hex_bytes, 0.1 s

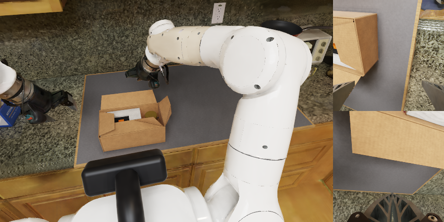R -110 494 703, -37 79 49, -86 -9 -50, 0. L -346 505 511, 25 89 37, -92 34 -21, 84. Camera 735, 0 69 72, 100 0 0

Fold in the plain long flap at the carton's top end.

81184B8057FE89E8A0FFF800800800800800800010
